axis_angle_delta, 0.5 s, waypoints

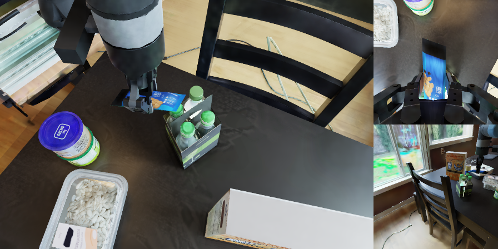R 515 -125 219, -1 1 -100, -57 82 1, 34. Camera 712 -258 576, -27 34 -90, 76 65 1

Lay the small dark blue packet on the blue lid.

position: -12.0 -13.6 -3.9; rotation: -0.48 -0.88 -0.05 0.3; gripper: 0.0
